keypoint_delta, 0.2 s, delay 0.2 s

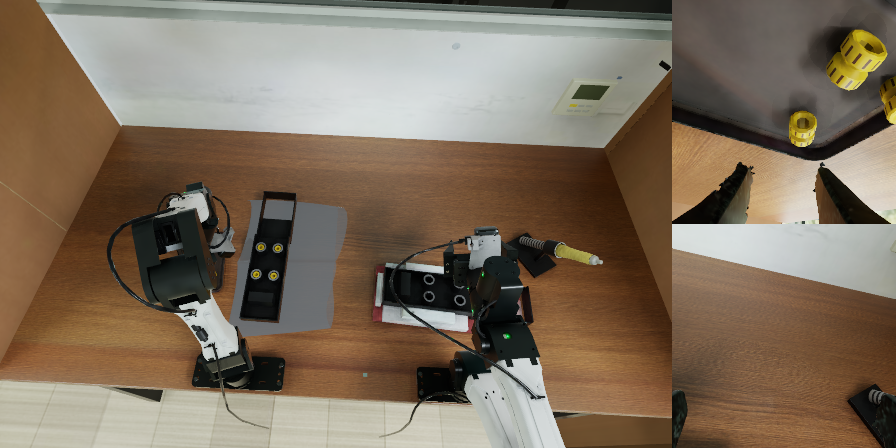R 312 708 384, 16 34 93, 97 -24 -8, 93. L -355 872 402, -41 89 -20, 52 5 -85, 34. Camera 925, 1 85 52, 100 -2 0

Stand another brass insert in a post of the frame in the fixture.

R560497446620469519591489401 L499505497498498498502501490
